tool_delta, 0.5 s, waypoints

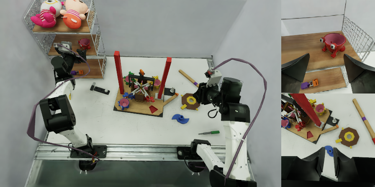R 302 658 390, -30 56 77, 95 8 30, 20. L -354 657 682, 15 -14 98, 99 1 -15, 86. Camera 953, 2 86 51, 100 -3 0

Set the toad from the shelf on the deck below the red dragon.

R500500500500499500499 L504519505498501498499
